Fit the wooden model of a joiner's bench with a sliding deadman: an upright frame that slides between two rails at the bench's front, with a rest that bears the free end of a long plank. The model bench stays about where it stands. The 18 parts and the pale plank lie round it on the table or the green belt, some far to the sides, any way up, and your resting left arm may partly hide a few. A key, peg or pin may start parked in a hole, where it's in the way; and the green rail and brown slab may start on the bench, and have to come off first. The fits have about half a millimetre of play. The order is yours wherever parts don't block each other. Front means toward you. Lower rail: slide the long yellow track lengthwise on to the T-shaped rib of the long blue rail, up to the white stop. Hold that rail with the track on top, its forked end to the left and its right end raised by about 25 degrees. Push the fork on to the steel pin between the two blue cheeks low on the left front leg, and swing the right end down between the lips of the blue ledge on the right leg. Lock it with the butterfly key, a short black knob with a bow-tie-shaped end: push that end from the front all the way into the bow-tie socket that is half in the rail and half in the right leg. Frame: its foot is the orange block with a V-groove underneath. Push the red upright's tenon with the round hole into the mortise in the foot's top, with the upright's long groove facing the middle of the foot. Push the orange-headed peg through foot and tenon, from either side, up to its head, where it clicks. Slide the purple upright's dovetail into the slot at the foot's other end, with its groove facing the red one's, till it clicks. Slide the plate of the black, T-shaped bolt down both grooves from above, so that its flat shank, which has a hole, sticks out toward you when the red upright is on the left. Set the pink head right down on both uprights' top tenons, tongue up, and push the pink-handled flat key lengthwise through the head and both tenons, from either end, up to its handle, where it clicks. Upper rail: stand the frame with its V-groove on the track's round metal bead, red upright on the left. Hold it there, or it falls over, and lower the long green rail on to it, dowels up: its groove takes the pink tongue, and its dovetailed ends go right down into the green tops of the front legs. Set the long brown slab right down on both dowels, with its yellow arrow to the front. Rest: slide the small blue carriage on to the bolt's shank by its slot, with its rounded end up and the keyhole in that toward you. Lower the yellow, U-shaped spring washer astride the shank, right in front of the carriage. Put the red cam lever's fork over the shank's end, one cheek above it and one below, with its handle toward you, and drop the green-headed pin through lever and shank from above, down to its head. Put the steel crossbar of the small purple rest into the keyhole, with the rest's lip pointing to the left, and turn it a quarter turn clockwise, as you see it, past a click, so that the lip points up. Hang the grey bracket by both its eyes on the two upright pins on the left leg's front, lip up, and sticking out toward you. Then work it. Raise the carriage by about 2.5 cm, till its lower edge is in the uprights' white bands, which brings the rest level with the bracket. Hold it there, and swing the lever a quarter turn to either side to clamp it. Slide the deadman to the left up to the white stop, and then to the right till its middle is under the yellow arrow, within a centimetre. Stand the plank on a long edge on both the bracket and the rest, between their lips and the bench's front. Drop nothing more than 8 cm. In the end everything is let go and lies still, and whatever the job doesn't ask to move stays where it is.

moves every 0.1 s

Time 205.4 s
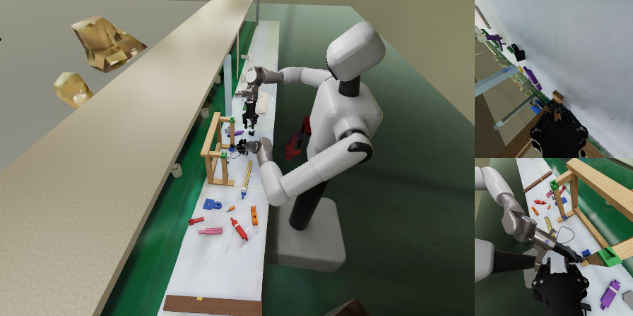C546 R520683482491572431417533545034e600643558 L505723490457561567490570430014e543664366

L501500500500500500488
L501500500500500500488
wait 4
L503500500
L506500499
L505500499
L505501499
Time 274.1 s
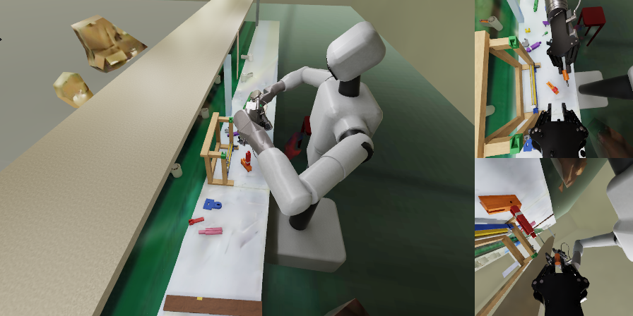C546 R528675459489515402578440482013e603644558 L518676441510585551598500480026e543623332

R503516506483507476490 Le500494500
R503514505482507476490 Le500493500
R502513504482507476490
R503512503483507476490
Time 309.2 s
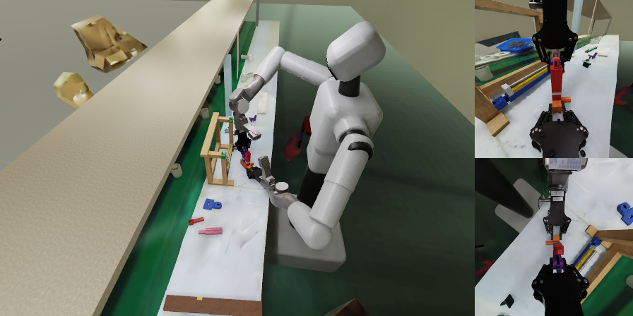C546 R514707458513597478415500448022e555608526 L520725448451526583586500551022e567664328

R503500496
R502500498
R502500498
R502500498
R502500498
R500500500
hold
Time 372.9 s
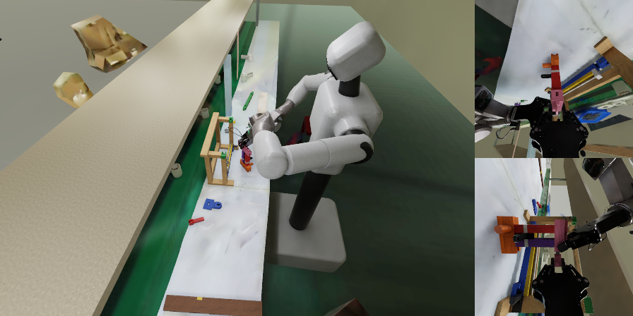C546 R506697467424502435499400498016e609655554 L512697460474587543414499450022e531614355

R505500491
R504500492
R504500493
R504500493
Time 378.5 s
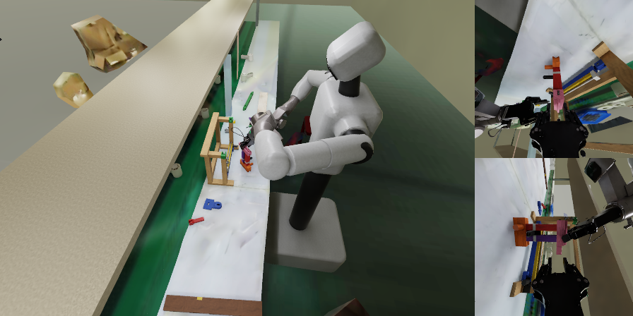C546 R514699474423509436494400494032e615647558 L515695458476588542414500449031e532613353

R490505529510506490506 L500481495
R487505538511508488500 L499483496
R484507549513510487500 L498487497
R483507555514511487500 L497490499
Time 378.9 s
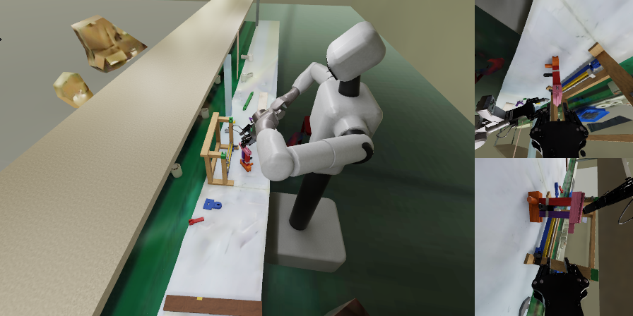C546 R508704491420535451472406479035e618638561 L516690456475587542414500449031e533610350

R482507558513512487500 L498493500
R482507558512513488500 L497494501
R483507559512513488500 L497495501
R484507561512513487500 L496495501
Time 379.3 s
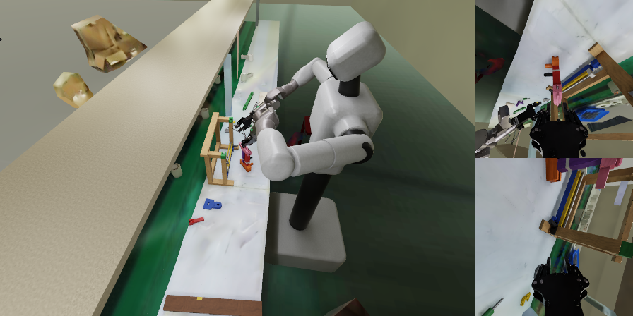C546 R503709516423559474449420470035e619633562 L516690455475587542414500449031e533610350

R487505561512514487500 L496495501
R490505561512515486500 L497495501
R494504559510515486500 L497495501
R496502559509515486500 L496495501
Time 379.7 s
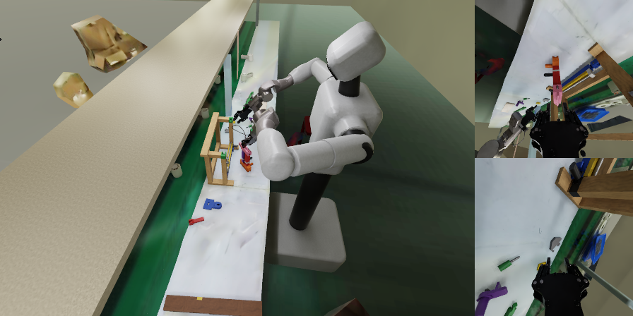C546 R501713542436577502426439471035e616634562 L516690455475587542414500450031e533610350

R501502560509516485500 L496495501
R503501559509517485500 L496495501
R507500558509517485500 L497495501
R509499557508518485500 L497495501
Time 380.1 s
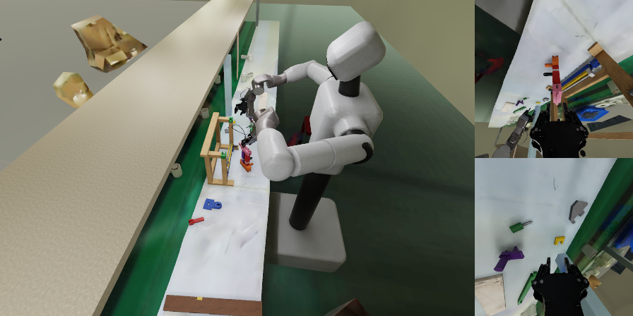C546 R506715568461588527408463486035e609637561 L516690455475587542414500449031e534610350

R511499558508518485500 L497497501
R511500557508518485500 L498497501
R513503556507518484500 L498497501
R513504555507519484500 L498497501
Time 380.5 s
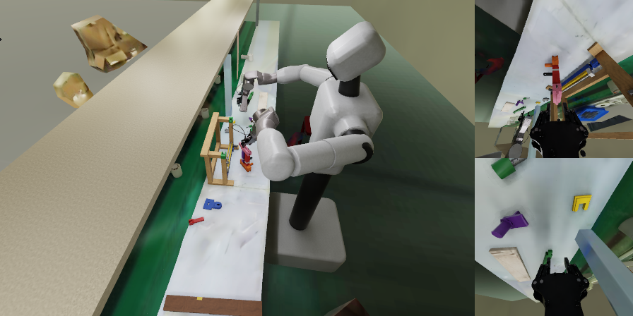C546 R513715594492590544401487509035e597640558 L516689455475587542414500449031e534610350

R512506546506517487500 L498497501
R510508535504514490500 L498497501
R508508521502509493500 L498498500
R506508512500506496500
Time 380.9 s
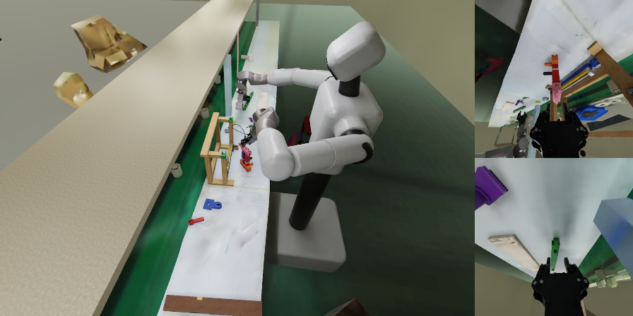C546 R518718607513587548404499527035e585643552 L515689456475587542414499449031e534610350

R501505504500503498500
hold
R497500497
R499500498
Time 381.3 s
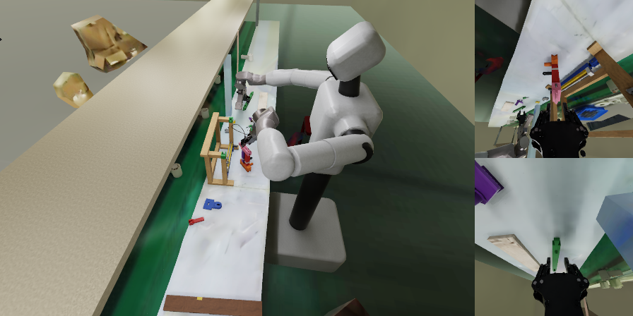C546 R518719608515587548404500529035e583643551 L515689456474587542414499449031e534610350

R498500498
hold
hold
R502508503
R504514507
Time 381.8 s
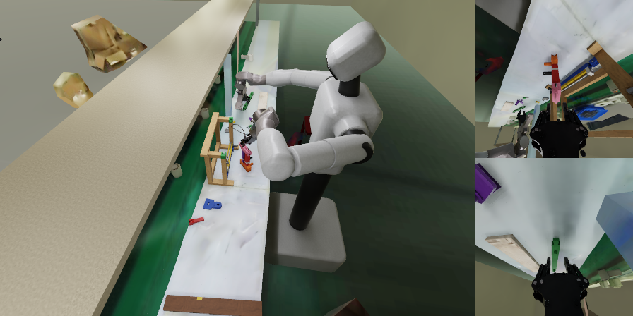C546 R518720609514586548404500529035e583643551 L515689456474587542414499449031e534610350

R506516507
R503510502
R501509501
R500509501
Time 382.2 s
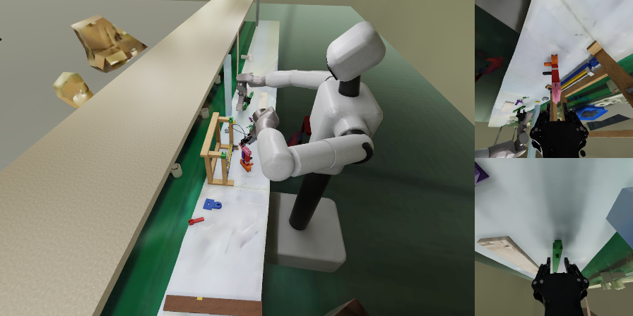C546 R520724611515586548404500529035e582644550 L515689456474587542414499449031e534610350

R501510501e498497500
R501509501e498497500
R500505504
R499506503
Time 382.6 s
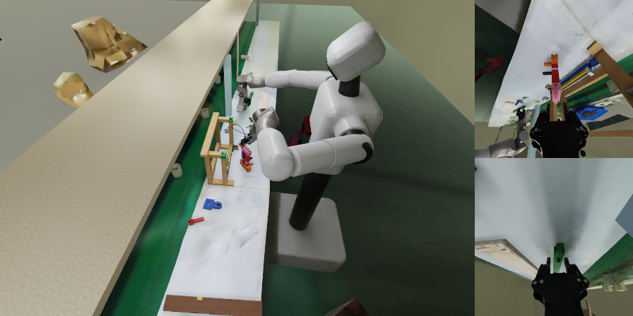C546 R521727613515586548404500529035e581644549 L515689456474587542414499449031e534610350

R499507501
R499504500
R499502499
R499502498500499501465
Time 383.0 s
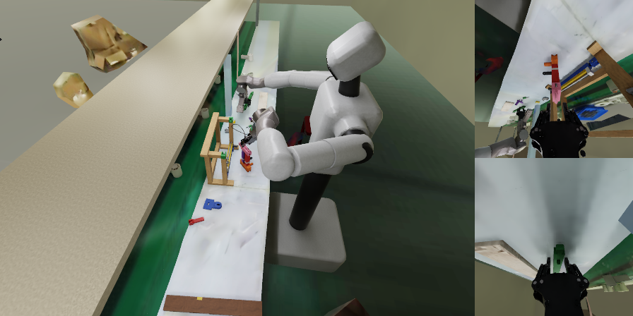C546 R521728613515586548404500529029e580644549 L515689456474587542414499449031e534610350

R499502498500499501465
R500501499500500500478
R500501499500500500479
R499501499500500500479
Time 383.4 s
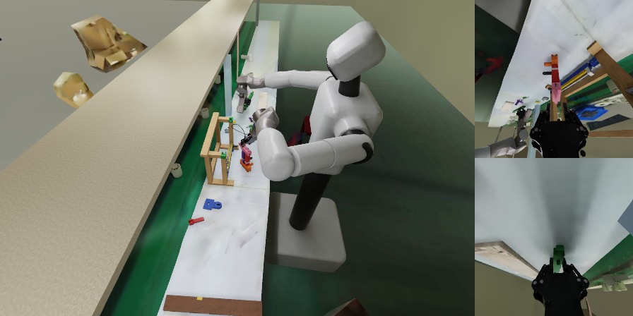C546 R521728613514586548404500529022e581645549 L515689456474587542414499449031e534610350

R499501499499499500479
hold
hold
hold
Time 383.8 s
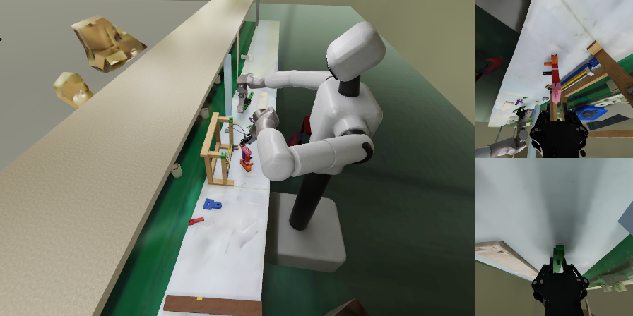C546 R521728613514587548404500528022e581644549 L515689456474587542414499449031e534609349

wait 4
R499491499 L498492497501495496500
R500481499 L497483494502491492500
R501474500500499501490 L491472489504485488500
R502472501501499502490 L489465485505481485500
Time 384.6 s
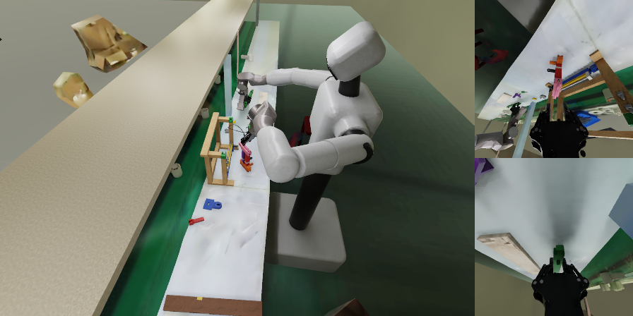C546 R521722612513587547404500527022e586641553 L515681452482589542424515436031e536607346

R509480497502496507490 L485462484505479485500
R515490492502493511490 L486462485505479485500
R529495488503490514490 L486462485506479485500
R534494483503488517490e577464519 L486462484506479485500
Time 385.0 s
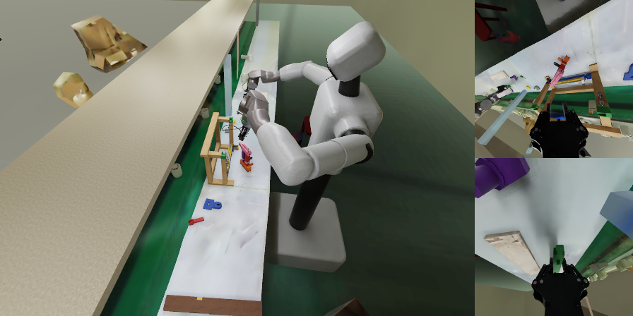C546 R525717608489586550404479516022e608634561 L511666446491589545453536419031e541601339

R542492480504486519490 L487462483505479484500
R546492478505485521490 L487463483505479484500
R547492474504484519490 L486464484505479485500e510496489
R545492470503483518490 L487464483505479484500e510496489
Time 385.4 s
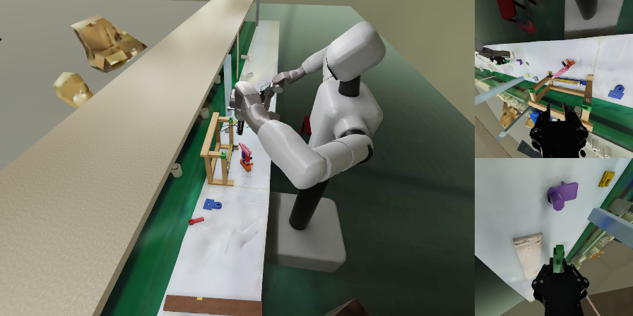C546 R539712597450573547415447492022e634614561 L508651440499587550490549414031e545598335

R539490466501481517490 L490469487505483487500
R536489464500480516490 L490474488503486490500
R527485459500478513490 L494484492502491493500
R520483454500476511490 L495490495502494496500
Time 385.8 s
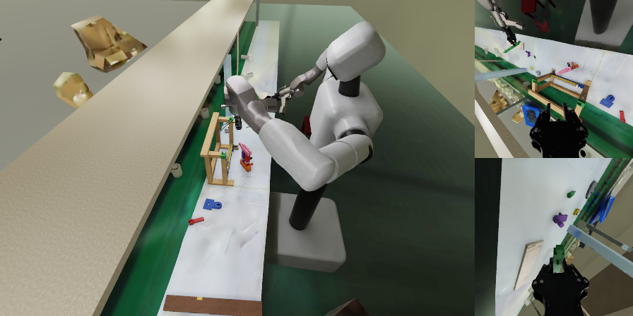C546 R549705580422557525438429467022e644600555 L505642436501584554511554416031e548596332

R510480450499475508490 L498497497500497497500e505490500
R505479449498474505490 L499499498e505488502
R497475446498472504490e498482494
R493474447499472503490e495484495
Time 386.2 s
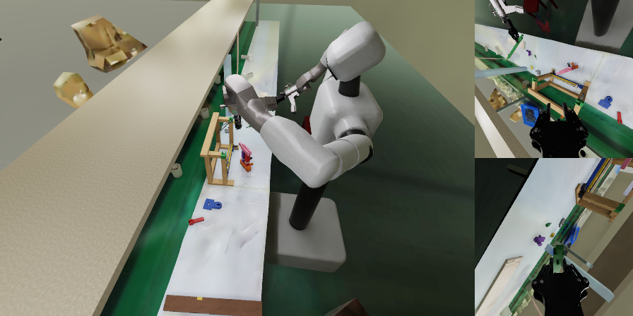C546 R549695557414550490462423449022e646594552 L504641436502584554514553417031e549593333

R490474444500472501490
R488474444500472501490
R486473443499473503490 Le504491501
R486474443499473504490 Le505490501
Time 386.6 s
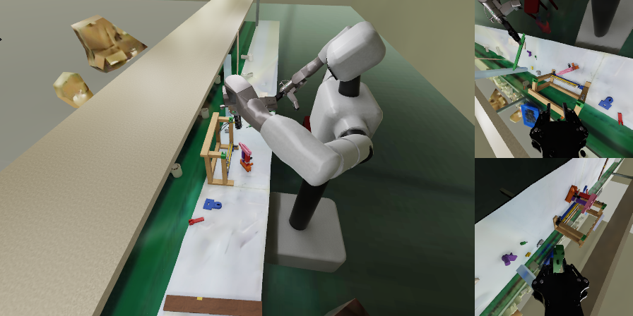C546 R545685534424548456486421440022e644592552 L505641436502584554514554417031e550592333

R485476440499474505490
R484477439500475506490
R485478437499476508490
R485479437498477509490
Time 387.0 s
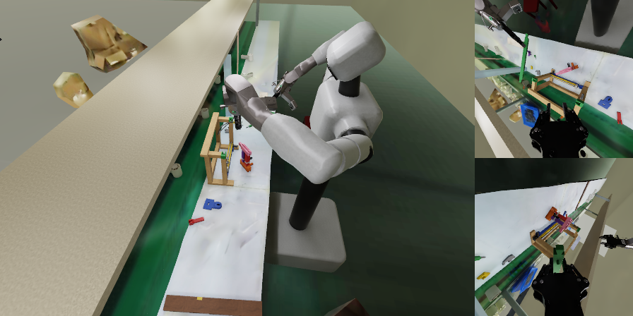C546 R539676509441542431514421440022e640599556 L505641436502584554514553416031e550591333

R485482436498478510490 Le504493501
R484482436498479511490 Le504492501
R485484435498481512490
R485485435497482514490
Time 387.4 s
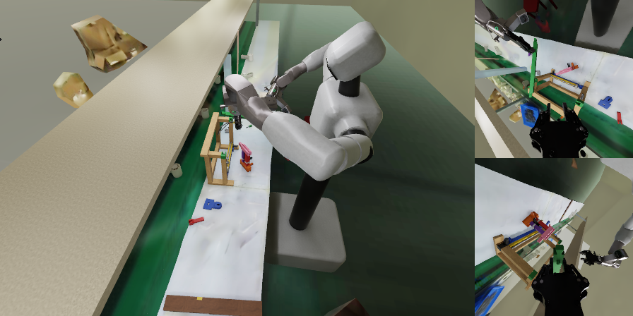C546 R534671484458533415541424450022e630615562 L505641436502584554514553416031e551589334

R486486434497482514490
R485486435497483514490
R486487446497486512490
R488489455497488510490 Le503494501
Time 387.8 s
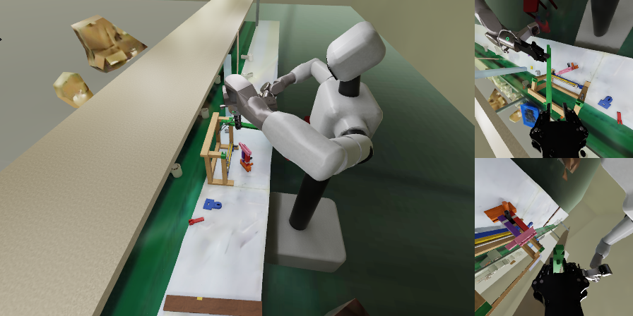C546 R529667460473524407563431464022e615635562 L505641436502584554514553417031e551589334

R491492470498492507490 Le504493501
R494494479498495505490
R497498491500498503490
R499499497
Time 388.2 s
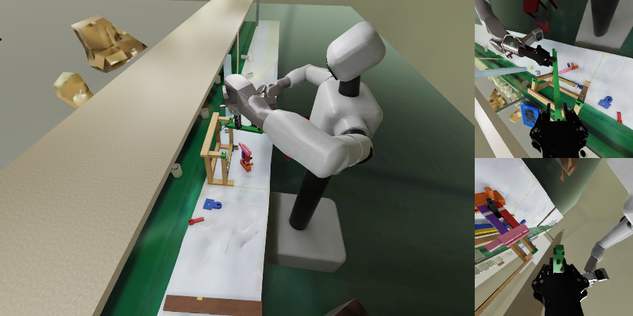C546 R527665453478520405569434470022e608641560 L505641436502584554514553416031e552587334

hold
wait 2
L502508504
L503514507500499500500
L505517507
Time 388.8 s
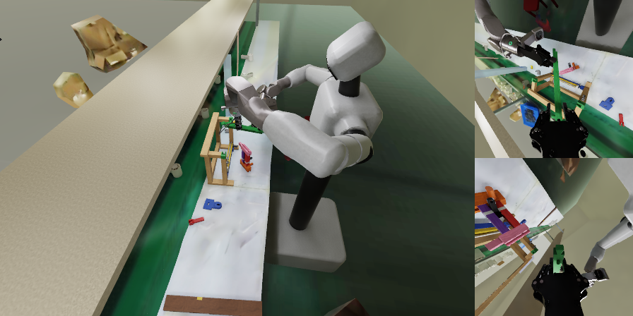C546 R527665453478521405569435470022e607641560 L505644437501584554514554417031e551587335

L503511504
L502509504
L501508504
L501509504
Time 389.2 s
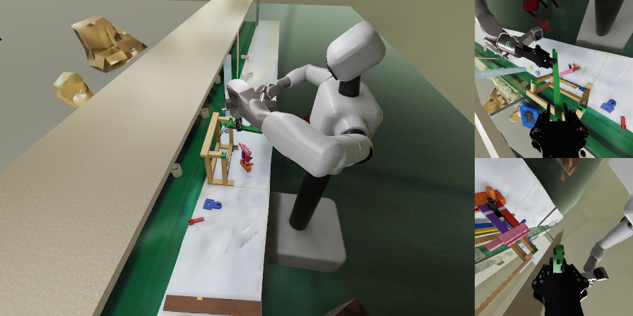C546 R527665453478521405569435469022e607641560 L505647439501584554514554417031e550588335

L501509504
L501509504
L501508503
L501507503
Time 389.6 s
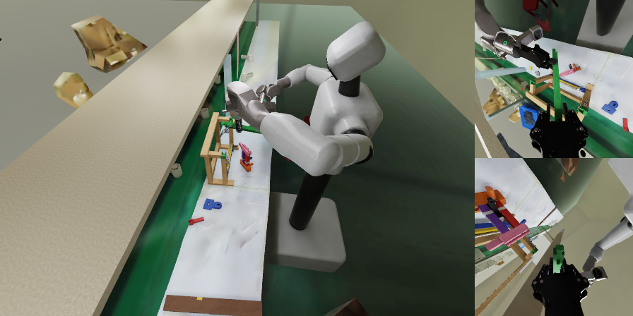C546 R527665453478521405569435469022e607641560 L505649441501584554514554417031e549588336

L501505502
L501503500
L500502500500499500469
L500502500500499500469
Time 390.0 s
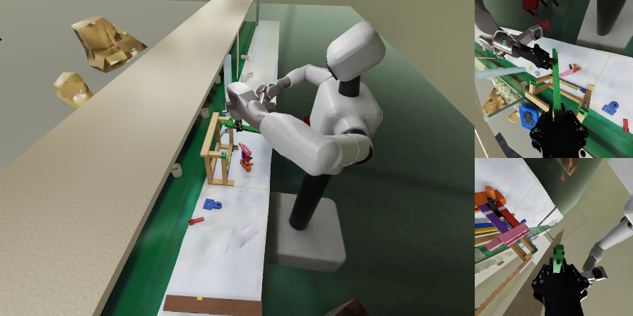C546 R527665453478521405569435469022e607641560 L505650441501584554515553417019e549588337

L501501499500500500481
L501501500500500500484
L501501500500500500484
L501500500500500500484
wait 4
R500500500500500500515
R500500500500500500515
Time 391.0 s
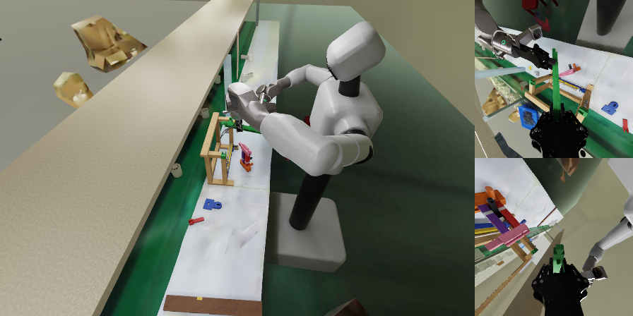C546 R527665453478521405569435469028e607641560 L506651441501584554515553417017e549588336

R499500500500500500512
hold
hold
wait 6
R502498508
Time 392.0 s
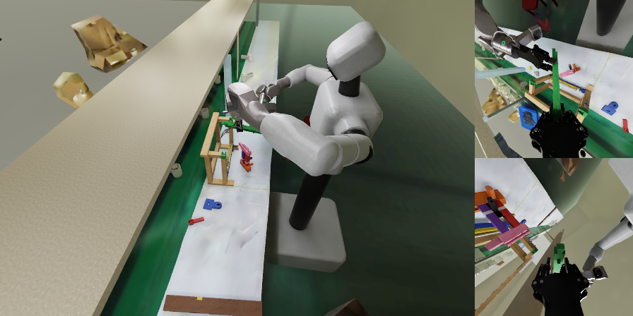C546 R527664454478521405569435470035e608641560 L506651441501584554515553417017e549589336

R504497515
R502497518
R500499511
R500499509
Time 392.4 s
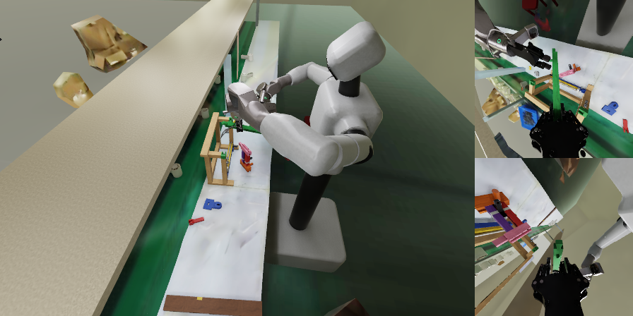C546 R528663458478521405569434470035e610638561 L506651441501584554515553417017e549589336

R502498509
R501499510
R501499509
R500499509
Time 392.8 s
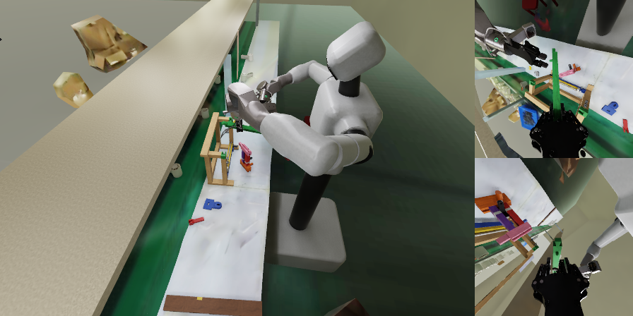C546 R529663461478521405569434470035e612636562 L506651441501584554515553417017e549589336

R500499509
R501499508
R500499505
R500500503
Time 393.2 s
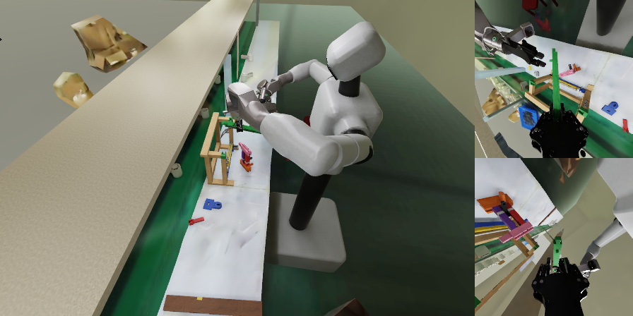C546 R529662463478521405569434470035e613635562 L506651441501584554515553417017e549589336

hold
hold
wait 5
L497493488502499501490
L495485475503498501490
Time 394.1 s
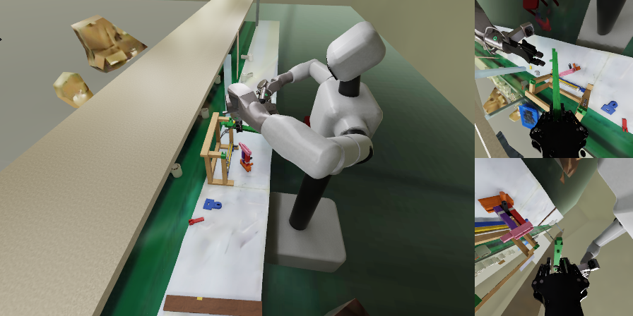C546 R529662464478521405569435470035e614635562 L505649438500583555515555418017e551590333

L491473460506496503490
L489466452509495505490
R499504499496502495529 L488468465516490509490
R498509498492503489529 L490473483522486512490
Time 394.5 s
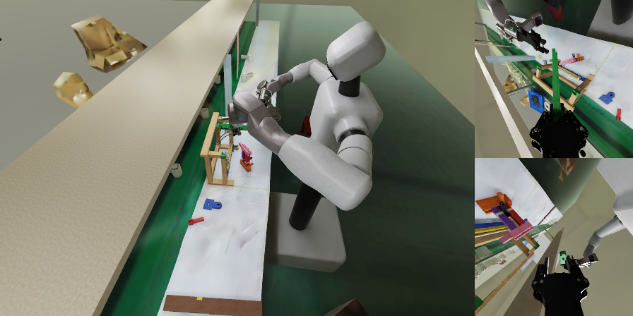C546 R529663464477518404566431471053e614635562 L499636423484571568518570431017e564597319

R498517497486505482518 L494482497523486512490
R498521496483507478500 L493487505523487511490
R499525496482507476500 L489496509523487511490
R499524495482507476500 L484503509523487511490e513527490
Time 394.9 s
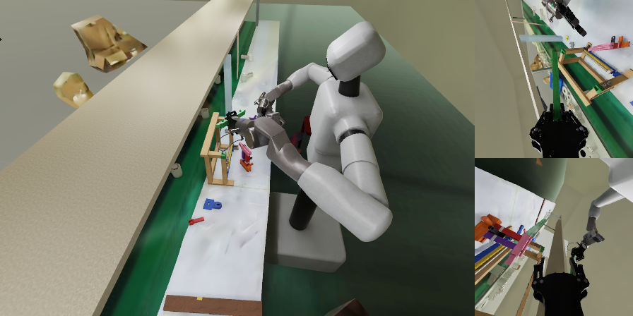C546 R528670463471502404539409486063e613640561 L493630425457539582512592463017e573610310

R499524495482507476500 L482515512523487510490
R499524495482507476500 L479522516523487510490
R499524496482506476500 L490545526517491506490
R499524495481506476500 L501561535512494503490
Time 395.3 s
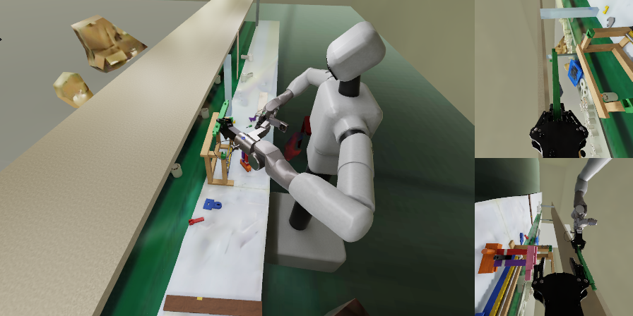C546 R526678462459489409506401509063e612647558 L484637432438504579500600495017e566614313

R499524495481507476500 L510559533507497501490
R500524494482506476500 L512552527
R500524495482506476500 L509535518501500499490
R499523495481507476500 L506522512e487515511
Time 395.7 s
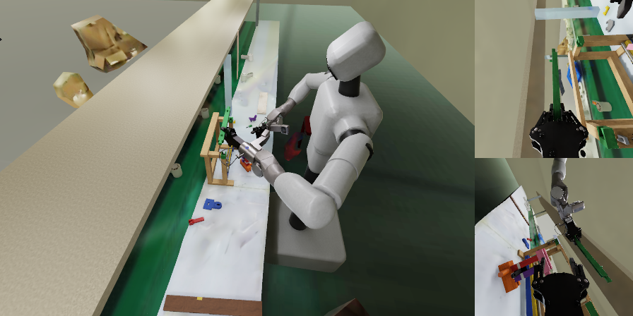C546 R524687462445482419475410537063e612654555 L487654441436500577499600499017e553619321

R500523494481506476500 L503511506
R501523493482506476500 L502504503
R500523494482506476500e508518490 L501501502
R501522493481506477500e508517489 L502500502
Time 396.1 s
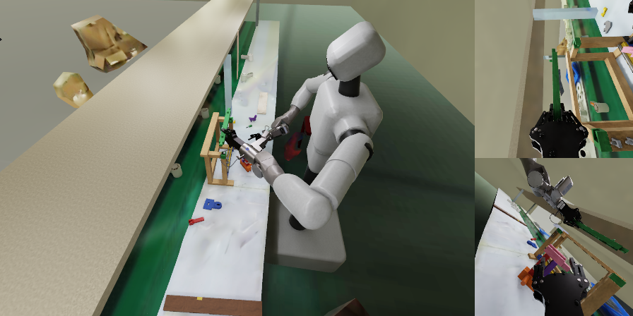C546 R523696460431483430454436561063e614660552 L487656442436500577500600499017e552621322

R500521494481507477500 L501500501
R500522494481506477500
R500520493481506477500 L502500502
R500520493481506477500 L502500502
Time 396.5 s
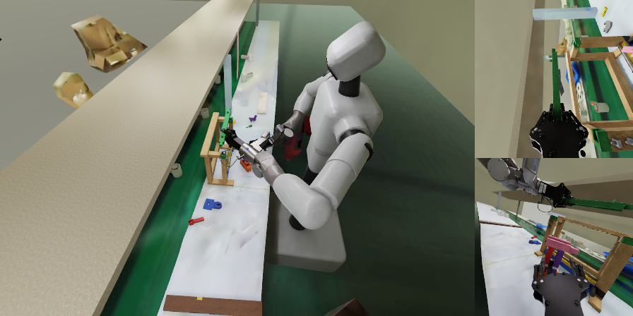C546 R522705460419492442446473580063e615664549 L487656442436500577500600499017e552621322

R501517493484505481500 L502500501
R501513493487504485500 L502500502
R501508494491502490500 L502500502
R501504495494501493500 L502500502
